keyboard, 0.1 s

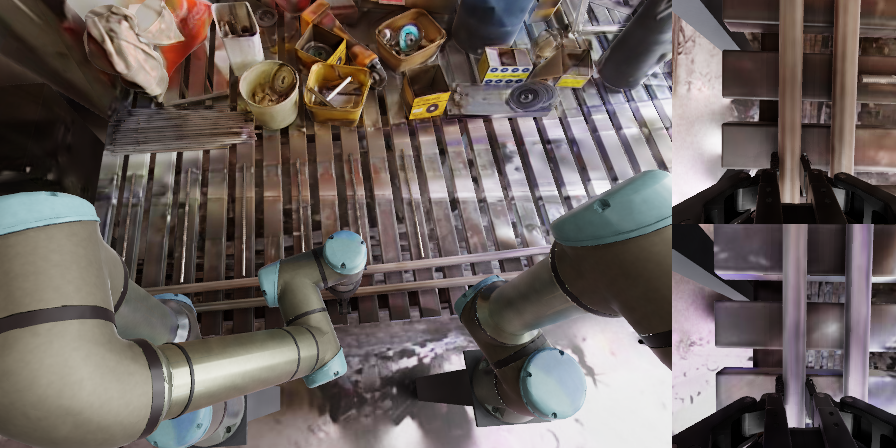R 595 958 281, 1 100 -1, -10 1 99, 21. L 13 956 221, -1 100 0, -10 0 100, 21. Camera 976, 0 92 39, 100 0 0

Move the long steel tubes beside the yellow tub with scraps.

R> r1 w1 x21 L> x21
